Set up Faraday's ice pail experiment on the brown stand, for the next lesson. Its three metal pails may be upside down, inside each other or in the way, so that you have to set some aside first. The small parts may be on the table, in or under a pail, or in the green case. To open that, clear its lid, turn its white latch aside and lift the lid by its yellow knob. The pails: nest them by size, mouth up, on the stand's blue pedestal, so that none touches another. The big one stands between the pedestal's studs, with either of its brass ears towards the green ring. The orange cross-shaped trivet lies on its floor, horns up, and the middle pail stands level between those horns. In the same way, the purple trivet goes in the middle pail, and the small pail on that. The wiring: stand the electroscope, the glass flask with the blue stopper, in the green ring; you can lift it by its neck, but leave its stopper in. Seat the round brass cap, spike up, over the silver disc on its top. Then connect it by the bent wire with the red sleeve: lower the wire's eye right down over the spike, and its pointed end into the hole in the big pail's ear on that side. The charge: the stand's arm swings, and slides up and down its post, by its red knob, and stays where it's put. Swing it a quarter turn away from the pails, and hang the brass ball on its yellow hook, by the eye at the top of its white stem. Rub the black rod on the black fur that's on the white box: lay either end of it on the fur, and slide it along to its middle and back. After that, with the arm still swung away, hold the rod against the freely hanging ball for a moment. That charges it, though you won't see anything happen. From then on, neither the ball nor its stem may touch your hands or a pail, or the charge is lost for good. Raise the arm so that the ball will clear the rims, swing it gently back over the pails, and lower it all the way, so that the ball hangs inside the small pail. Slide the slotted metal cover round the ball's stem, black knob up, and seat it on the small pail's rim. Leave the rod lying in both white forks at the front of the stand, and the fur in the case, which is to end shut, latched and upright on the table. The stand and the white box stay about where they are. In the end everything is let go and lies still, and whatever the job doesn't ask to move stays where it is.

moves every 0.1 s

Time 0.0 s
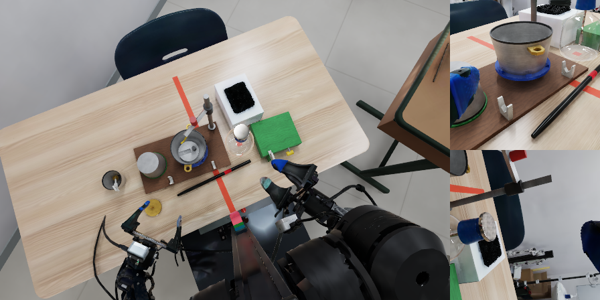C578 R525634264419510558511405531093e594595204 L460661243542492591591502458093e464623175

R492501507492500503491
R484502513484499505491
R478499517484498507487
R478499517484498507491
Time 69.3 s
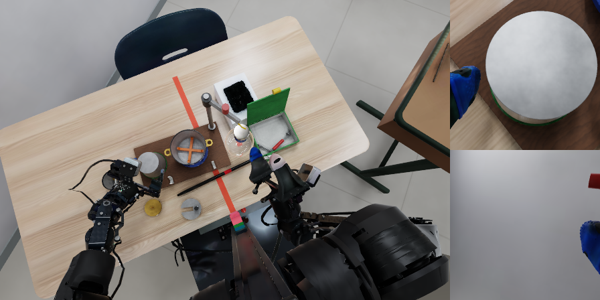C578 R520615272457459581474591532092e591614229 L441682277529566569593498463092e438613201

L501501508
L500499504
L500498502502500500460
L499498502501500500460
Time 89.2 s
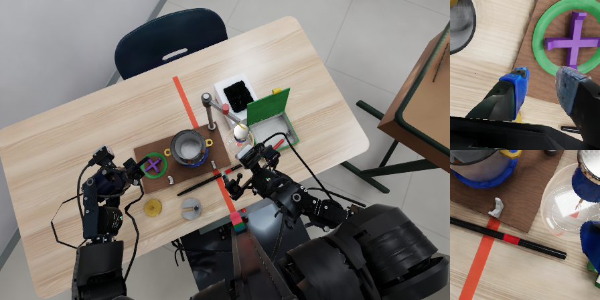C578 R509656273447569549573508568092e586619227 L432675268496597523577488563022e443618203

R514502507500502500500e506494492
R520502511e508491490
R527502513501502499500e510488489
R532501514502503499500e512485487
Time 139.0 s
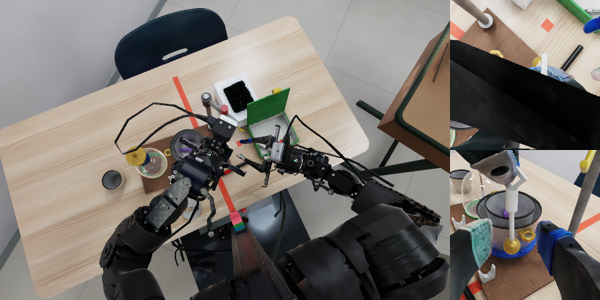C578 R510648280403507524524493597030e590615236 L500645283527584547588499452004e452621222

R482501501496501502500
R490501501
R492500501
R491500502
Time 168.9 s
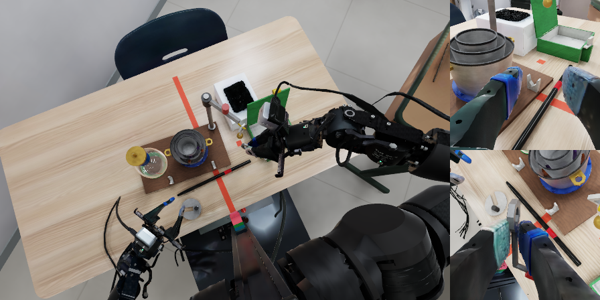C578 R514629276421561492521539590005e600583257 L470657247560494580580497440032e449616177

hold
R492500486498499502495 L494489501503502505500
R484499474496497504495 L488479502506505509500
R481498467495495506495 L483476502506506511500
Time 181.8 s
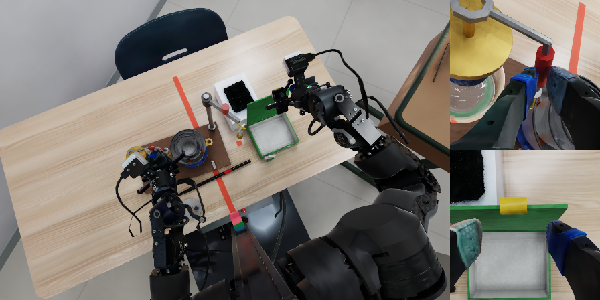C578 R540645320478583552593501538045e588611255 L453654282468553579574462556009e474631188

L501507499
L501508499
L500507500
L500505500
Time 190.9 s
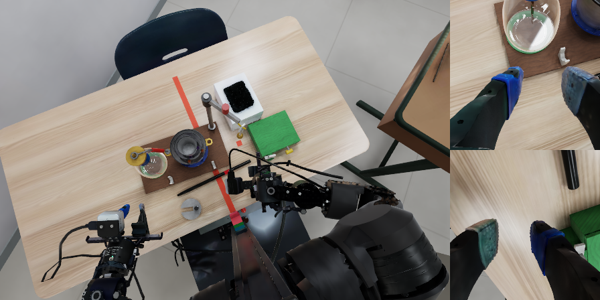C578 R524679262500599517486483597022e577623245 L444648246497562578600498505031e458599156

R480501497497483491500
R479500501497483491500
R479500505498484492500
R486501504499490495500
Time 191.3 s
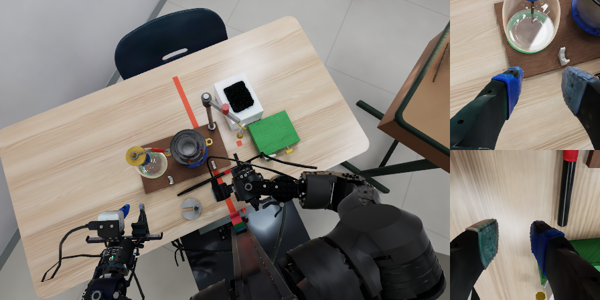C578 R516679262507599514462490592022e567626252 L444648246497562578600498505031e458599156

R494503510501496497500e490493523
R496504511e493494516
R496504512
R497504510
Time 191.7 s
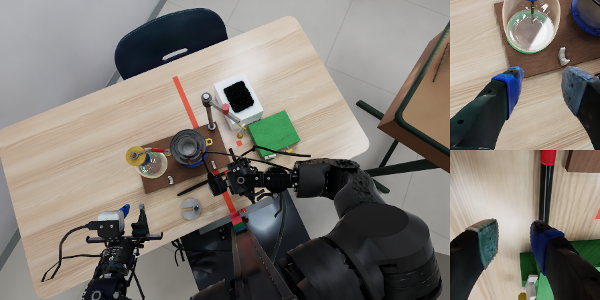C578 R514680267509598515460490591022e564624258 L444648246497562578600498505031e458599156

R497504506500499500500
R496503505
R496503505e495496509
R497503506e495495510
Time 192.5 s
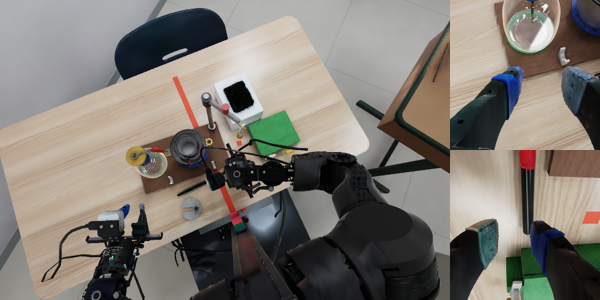C578 R513682270509598515459490590022e562622261 L444648246497562578600498505031e458599156

hold
hold
R499510504499499499500
R499519509
R501520511
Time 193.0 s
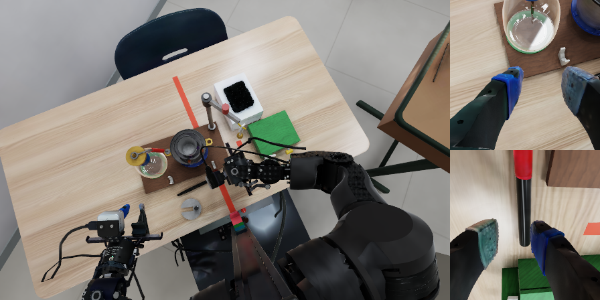C578 R513687272509599514458491590022e561623262 L444648246497562578600498505031e458599156

R502518509
R501513505
R501508503
R500505502
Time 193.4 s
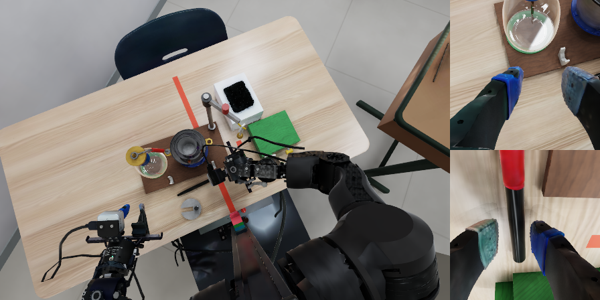C578 R513692274510599514459491591022e559623261 L444648246497562578600498505031e458599156

R500505501
R499503500
hold
R499500500500500500477
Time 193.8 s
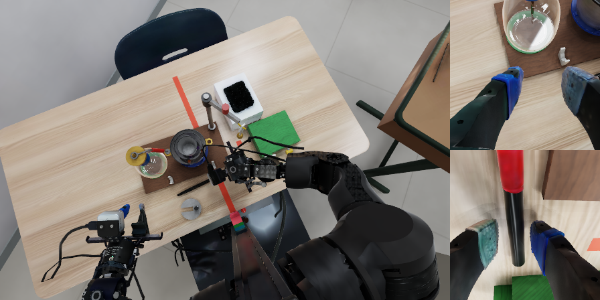C578 R513692274510599514458491591016e559623261 L444648246497562578600498505031e458599156

R499500500500500500477
R499500500500500501490
R500500500500500501490
R500500500500500500490
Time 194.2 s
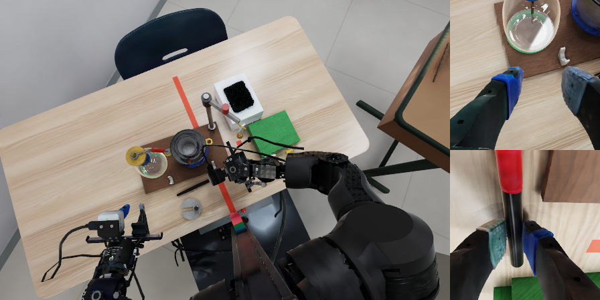C578 R513693274509599514458491590011e559623261 L444648246497562578600498505031e458599156

R499492497
R499484493
R498478485
R499476482
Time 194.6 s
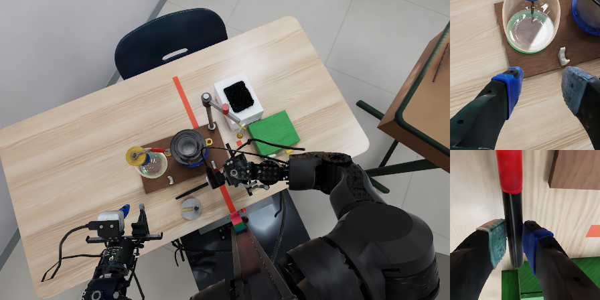C578 R513686271510598515458491590011e560623261 L444648246497562578600498505031e458599156

R499486486
R499495495
hold
hold
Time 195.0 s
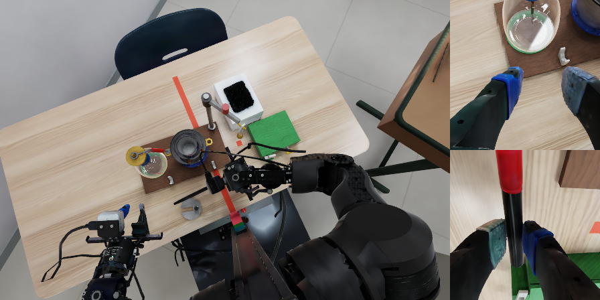C578 R513684268509599514457491590011e562623261 L444648246497562578600498505031e458599156

hold
hold
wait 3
R519487499500503500490
R539474499500506500490
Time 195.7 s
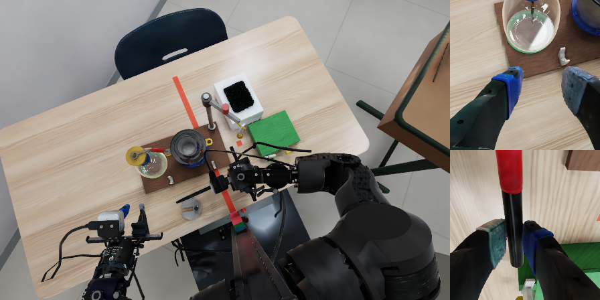C578 R518681268510599514461491592011e566621261 L444648246497562578600498505031e458599156

R542476504501507500490
R533483506500507501490
R531487507500507501490
R519492505501504500490
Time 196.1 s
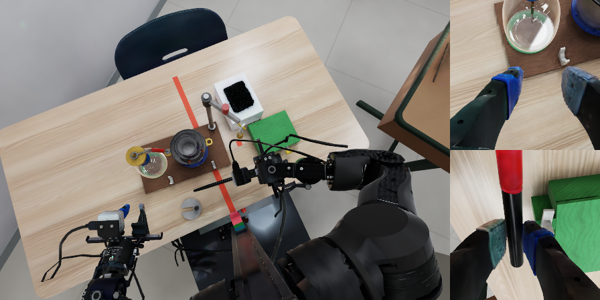C578 R533674271513598514470491595011e580614261 L444648246497562578600498505031e458599156

R519495508500505500490
R525496511499507501490e520477504
R534495518501509500490e523472504
R521496512501505500490
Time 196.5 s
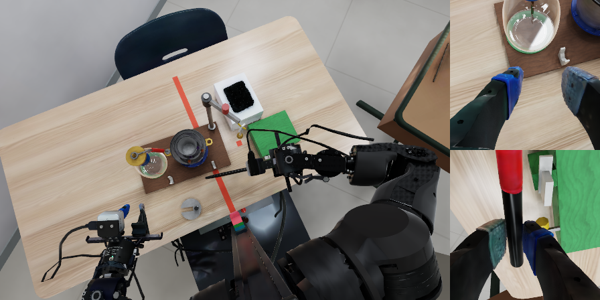C578 R544672275514598512480491598011e588606261 L444648246497562578600498505031e458599156

R520497511500505500490
R524497514500508501490
R534495519501510499490
R522498511500506499490
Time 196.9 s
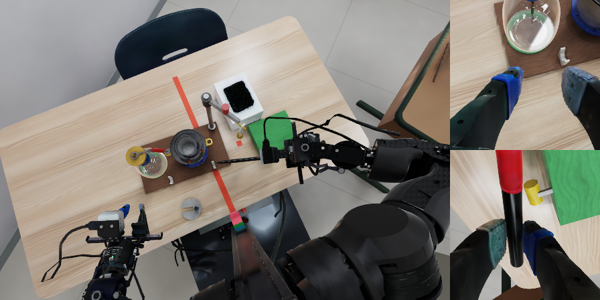C578 R553670281515598511491490599011e593598260 L444648246497562578600498505031e458599156

R520498514500506499490
R523497518500509501490
R532494526501512499490
R520496516500508499490
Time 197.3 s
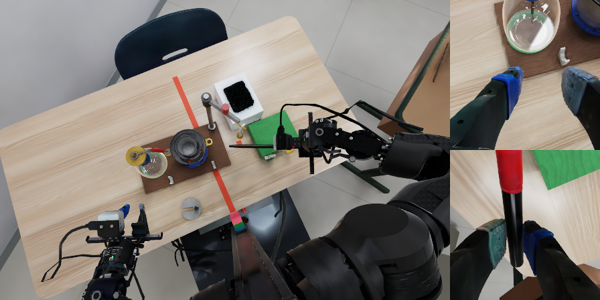C578 R563669287516598508503491600011e596593260 L444648246497562578600498505031e458599156

R516496520501508500490
R518496525500511501490
R523494532502514499490
R516493534502514499490
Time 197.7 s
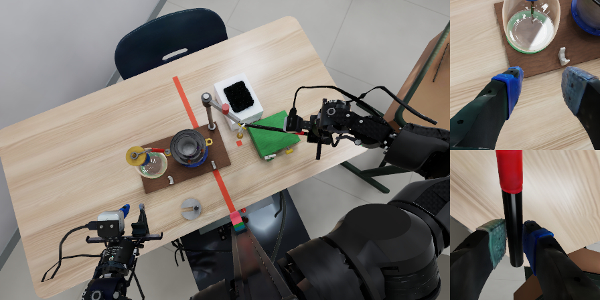C578 R570667297518598506518491598011e595593261 L444648246497562578600498505031e458599156

R508492536501514500490
R502494530501511501490
R498501523500508500490
R492507518499506499490
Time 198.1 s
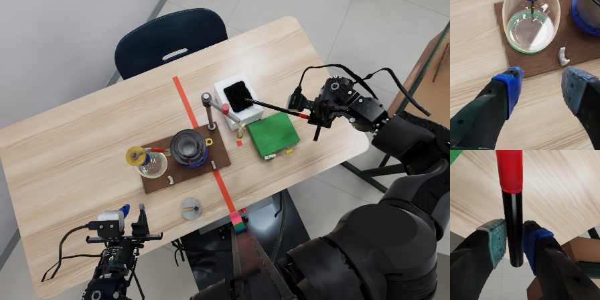C578 R570667307519598503532491594011e591597264 L444648246497562578600498505031e458599156

R492512512500503499490
R498515505500501498490
R490511505
R478505507
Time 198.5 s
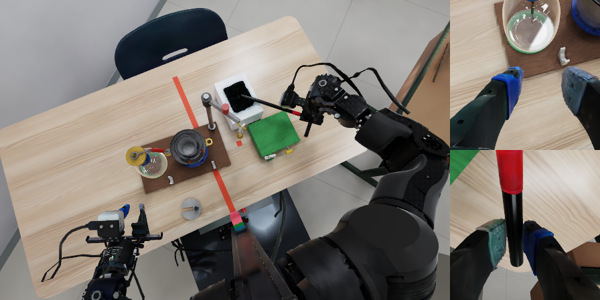C578 R566671310520598502534491594011e585602267 L444648246497562578600498505031e458599156

R472502510
R474501511e479502516
R474501510500500499490e478500516
R474500511
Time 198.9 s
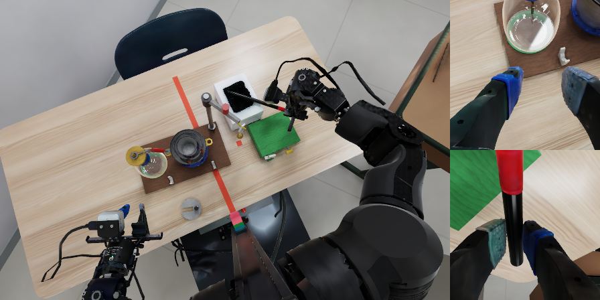C578 R555671314520598502534491594011e577604273 L444648246497562578600498505031e458599156

R473501510500499499490
R474501510
R475501510
R475501511499500498490
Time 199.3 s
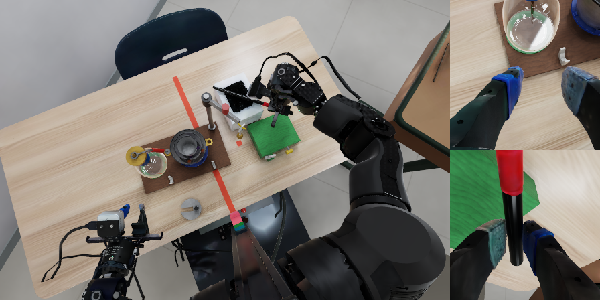C578 R544672318521598502533491594011e566606277 L444648246497562578600498505031e458599156

R474501511e468496512
R474501510e468495510
R475501510
R474501510
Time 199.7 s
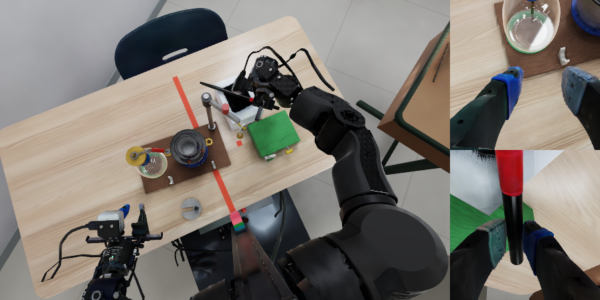C578 R533672322522597501533491594011e555605280 L444648246497562578600498505031e458599156

R495501502500500499490
R518500495
R532500492500500497490
R530500490499500497490
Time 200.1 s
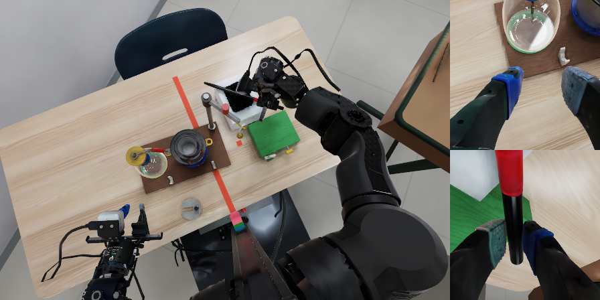C578 R539671320523597502533490594011e559604279 L444648246497562578600498505031e458599156

R527501488499499497490
R528501489
R529500489499500497490
R529500489
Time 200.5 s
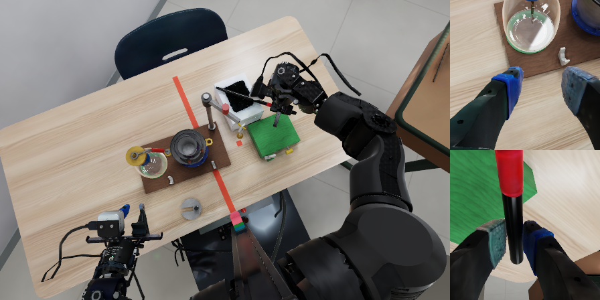C578 R549671316525597501533491594011e569604277 L444648246497562578600498505031e458599156

R529501489499499497490
R529501489
R528500489499499498490
R528500489
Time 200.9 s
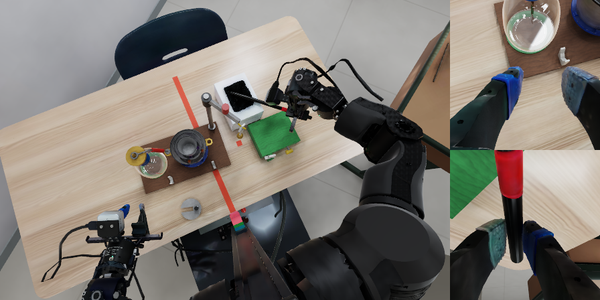C578 R561671313528596500533490594011e578602273 L444648246497562578600498505031e458599156

R526500490499500498490
R523501491
R517501493
R509487496
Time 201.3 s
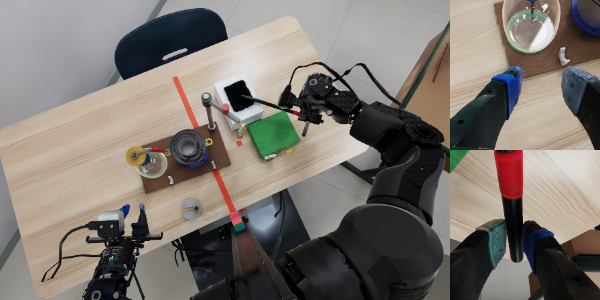C578 R569670309530595499533491594011e584599271 L444648246497562578600498505031e458599156

R502472499
R498479502
R497492503
hold
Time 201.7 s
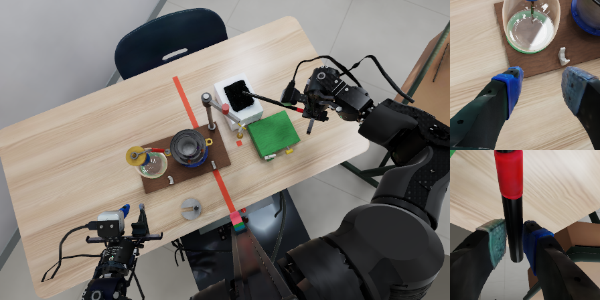C578 R569664310529596500533490594011e586596270 L444648246497562578600498505031e458599156

hold
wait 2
R501504486500496500490
R501507471500492500490
R502509464499490499490
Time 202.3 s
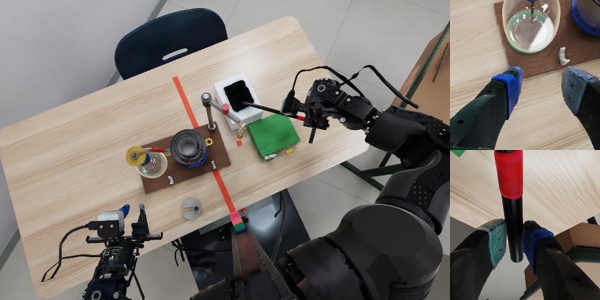C578 R570666302530595501527490596011e590595267 L444648246497562578600498505031e458599156

R500508464499489500490
R499506464500489501490
R499506463500489501490
R493494470499486501490
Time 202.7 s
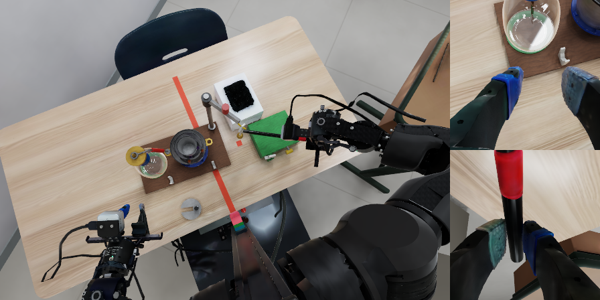C578 R570667288529595506512490599011e595591262 L444648246497562578600498505031e458599156

R487483476499483501490
R483476498501485502490
R482473514500488502490
R489482521502495502490
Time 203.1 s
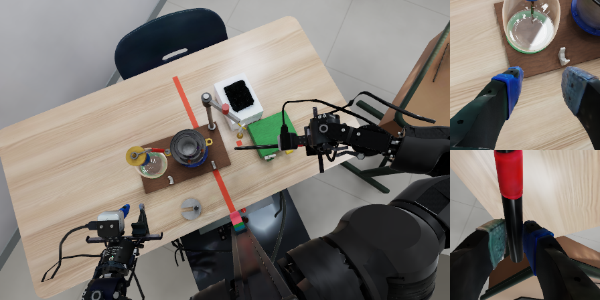C578 R565660286527596509494492600011e596588261 L444648246497562578600498505031e458599156

R494494516
R498500509
R499500509
R499500509
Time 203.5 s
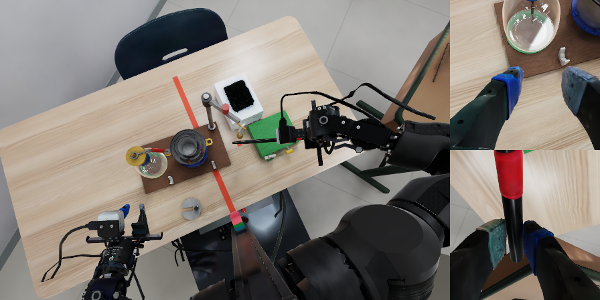C578 R564658291525596511493491599011e595589262 L444648246497562578600498505031e458599156

R499500507
R499499507
R499499508
R498499507
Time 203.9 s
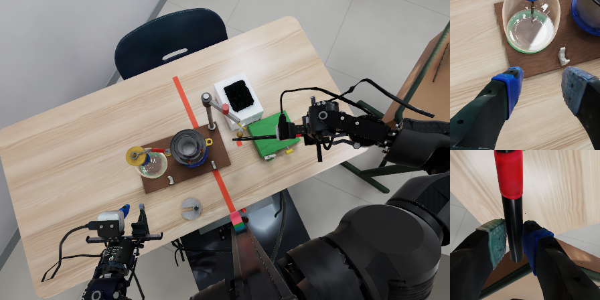C578 R563658293526596511493491599011e595589263 L444648246497562578600498505031e458599156

R499500504
R499500502
hold
R499499502
hold
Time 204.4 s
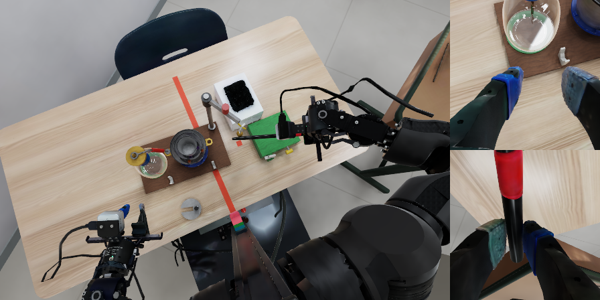C578 R563658294526596511493491599011e594590263 L444648246497562578600498505031e458599156

hold
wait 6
R500500497
R500500494
R501501491
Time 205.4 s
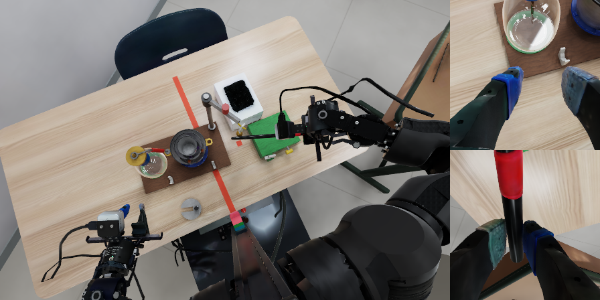C578 R563658293525596512493490599011e595589263 L444648246497562578600498505031e458599156

R502501489
R493504481502498501490
R483508475505497502490
R473512473505495504490
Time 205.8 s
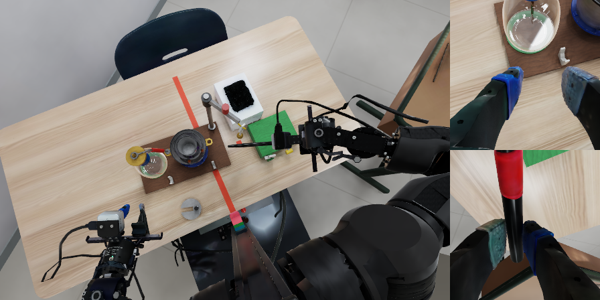C578 R559660287523596518492483598011e595590262 L444648246497562578600498505031e458599156

R469512478506494505490
R472511482505495504490
R473511482505496504490e490526497
R471512483507496504490e488531494
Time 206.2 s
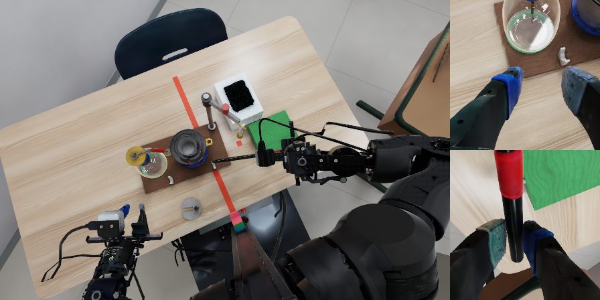C578 R547664281516594529486473595011e591599263 L444648246497562578600498505031e458599156

R472511482506496505490
R472511482505496505490
R471512482506496504490
R473512483506496504490
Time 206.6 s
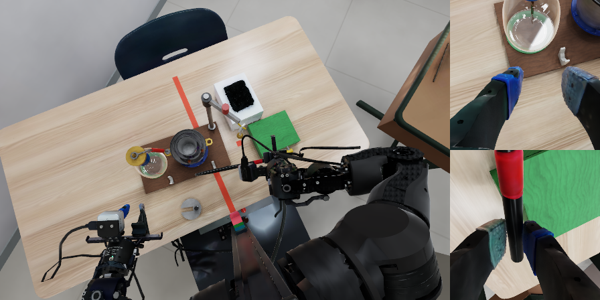C578 R534668276506591540484461591011e584610261 L444648246497562578600498505031e458599156

R474512484506496503490e484529481
R472512484507496503490e482531475
R475511484504498503490
R475511489504498501490
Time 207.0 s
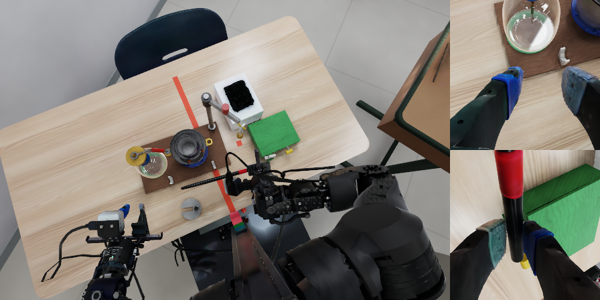C578 R524672270500588547482454587011e578620254 L444648246497562578600498505031e458599156

R470510494507497500490e474523479
R475509494505498500490e479519477
R478509498502500498490
R473508506504499496490
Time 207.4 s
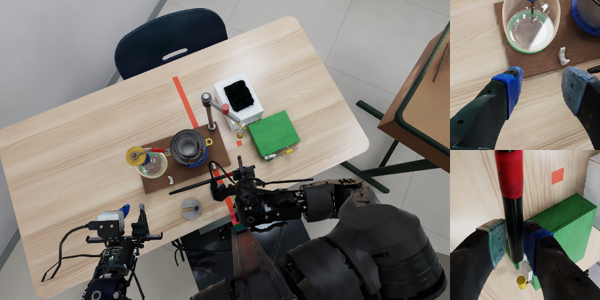C578 R512676269500584554479448582011e567627248 L444648246497562578600498505031e458599156

R477503507504499498490e475511486
R483503507503500496490e479509484
R485506505500501495490
R483504506501501496490
